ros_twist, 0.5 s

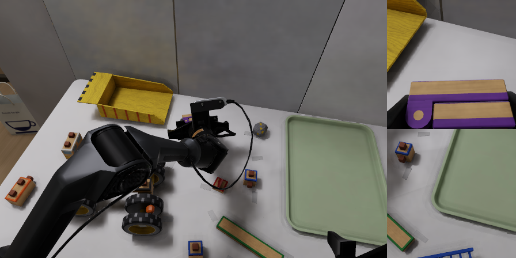R 195 -243 216, 68 22 -70, 31 -95 -1, 100. L 507 111 52, 79 36 -49, 41 -91 -1, 63. Camera -20 -9 693, 61 14 -78, 22 -97 0

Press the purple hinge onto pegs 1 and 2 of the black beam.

right_twist: {linear: {x: 0.000, y: 0.000, z: 0.000}, angular: {x: 0.00, y: 0.00, z: 0.00}}
right_gripper: {position: 0.100}
left_twist: {linear: {x: 0.001, y: 0.001, z: 0.000}, angular: {x: 0.00, y: 0.00, z: 0.00}}
left_gripper: {position: 0.022}
